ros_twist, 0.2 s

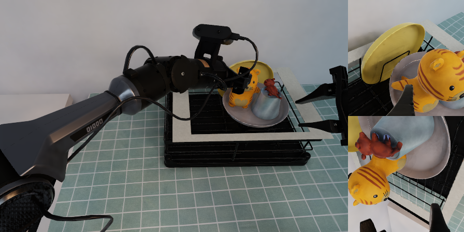R 320 -232 240, 48 48 -73, -84 0 -54, 43. L 428 -93 266, 58 -66 -47, -68 -72 17, 73. Camera 19 34 577, 67 3 -74, 0 -100 -4

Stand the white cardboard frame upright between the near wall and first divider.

right_twist: {linear: {x: 0.005, y: 0.065, z: -0.042}, angular: {x: 0.12, y: 0.25, z: 0.05}}
right_gripper: {position: 0.044}
left_twist: {linear: {x: -0.013, y: 0.100, z: -0.011}, angular: {x: 0.15, y: 0.09, z: -0.03}}
left_gripper: {position: 0.074}
